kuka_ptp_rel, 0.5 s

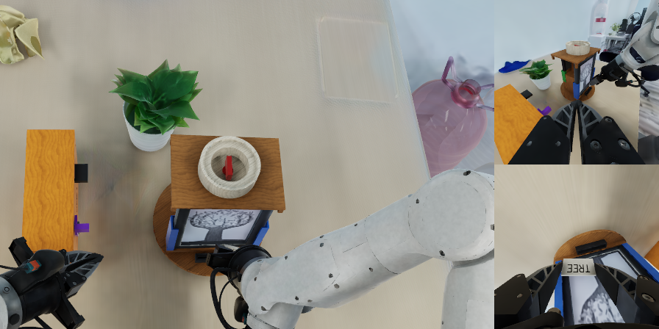R joints 26 -84 -56 -119 3 40 27, 395 -36 80, 55 4 -83, 19 97 18, 55. L joints 86 34 -48 -128 -81 -22 -24, 332 214 231, 50 -71 -50, -82 -57 0, 0. Camera 11 193 1170, 45 -21 -87, -9 -98 19

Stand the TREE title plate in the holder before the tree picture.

R: PTP_REL {A1 1.57, A2 -7.31, A3 -0.43, A4 3.98, A5 0.38, A6 -5.61, A7 2.16}
R: GRIP(14.3)
